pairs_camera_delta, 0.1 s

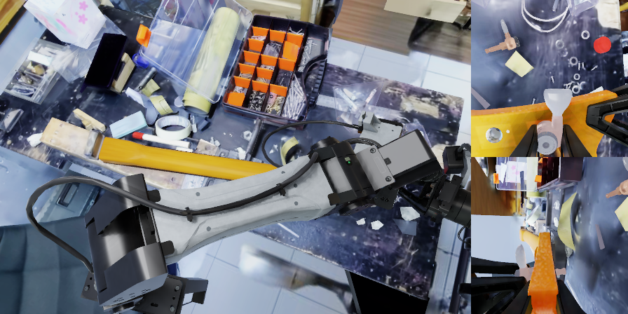R 291 44 600, -80 -36 49, 38 33 86, 15. L 241 36 593, 48 1 88, 84 27 -46, 18. Camera 721, -10 -35 -93

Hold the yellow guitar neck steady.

R: grip=-10 | L: position x=-1 y=-3 z=+3 rotation rx=-4.9 ry=-0.9 rz=+2.2 grip=-13
